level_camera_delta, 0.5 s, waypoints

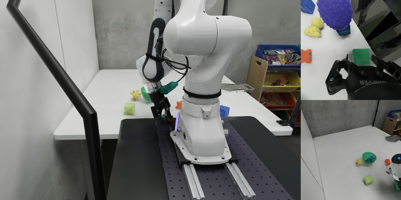R 82 521 941, 36 91 -20, -48 0 -88, 87. Camera 555, 0 40 92, 100 0 0

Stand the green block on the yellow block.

R499503501500499500437
